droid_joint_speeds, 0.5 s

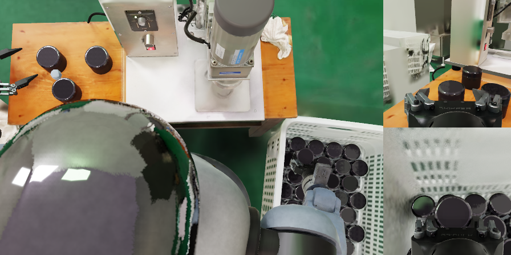R joints -81 63 24 59 24 -4 -10, 247 -426 135, 53 1 -85, 3 -100 0, 62. L joints 108 -44 -62 -83 -47 -22 69, 287 424 548, 68 -68 -28, -71 -70 0, 83. Camera 63 -55 1461, 15 3 -99, 20 -98 0

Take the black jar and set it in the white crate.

[0.17, 0.08, -0.05, -0.34, -0.04, 0.15, -0.04, 0.56, -0.32, -0.05, 0.37, 0.14, 0.18, -0.08, -0.16, 0.19]
